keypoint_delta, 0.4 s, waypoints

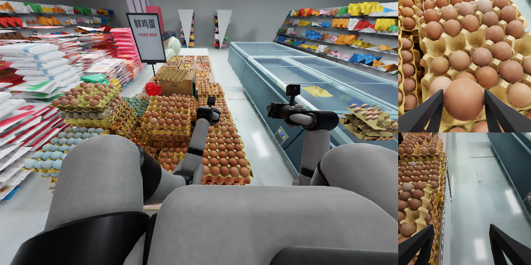R 384 317 482, 8 41 91, 100 0 -8, 59. L 68 437 552, 15 66 74, 97 2 -22, 43. Base. Camera 738, 0 72 70, 100 -1 0

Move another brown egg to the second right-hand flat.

R500500500496500500505500500 L531521498497507492508510491 B500500500
